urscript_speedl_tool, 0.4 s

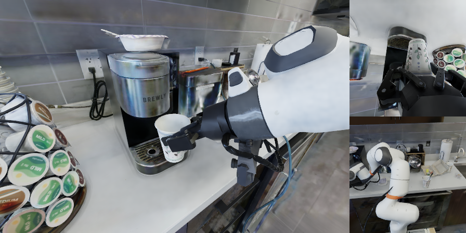R 0 221 298, -68 56 47, -57 0 -82, 82. Camera 370, 0 50 87, 100 -1 0

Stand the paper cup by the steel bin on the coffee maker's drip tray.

speedl(in_tool([-0.033, 0.013, 0.076, 0.01, -0.11, -0.01]), a=5)
rq_move(17)
